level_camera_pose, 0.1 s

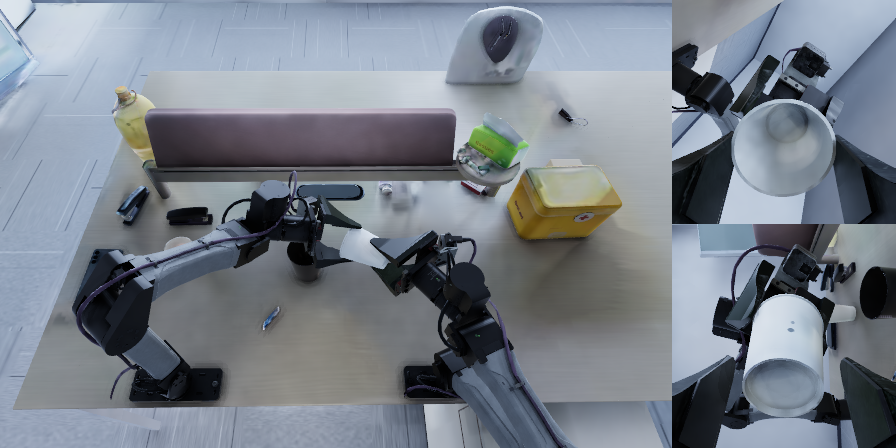R 89 693 379, -62 7 78, 6 100 -4, 86. L 33 700 413, 96 27 8, 20 -85 48, 76. Camera 954, 0 84 55, 100 0 0
R522673345438507578506600496086 L508675353596527508520415548076

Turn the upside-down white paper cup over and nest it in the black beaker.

R521675342434511574508599492087 L507676352596528505522415548035
